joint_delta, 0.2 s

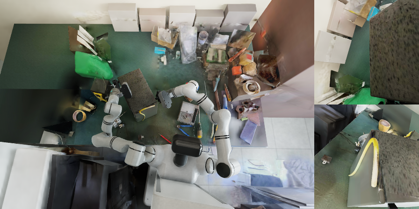R joints 105 98 -117 -38 -78 -75 103, 359 191 235, -1 57 -82, 77 53 36, 0. L joints -11 -76 61 112 135 88 -127, 428 470 233, 73 21 -65, -55 -39 -74, 0. Camera -19 109 1403, 28 6 -96, 17 -98 -1

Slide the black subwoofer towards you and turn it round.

R497499501478504503541500 L485498501476475479533500
